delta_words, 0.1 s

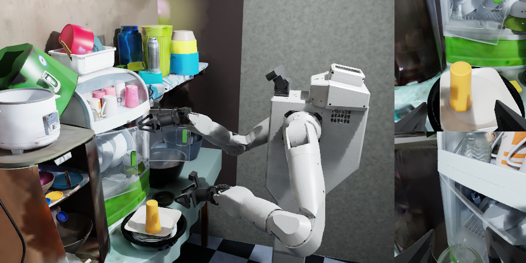R -261 558 1612, -97 16 -21, -21 -1 98, 53. L -74 817 1417, -88 26 40, 41 0 91, 70. Base. Head -7 36. Camera 1116, 0 34 94, 100 0 0

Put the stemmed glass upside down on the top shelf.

R up 50 away 4 cw 6 tipleft 1 close 13 L right 0 open 1 B500500500
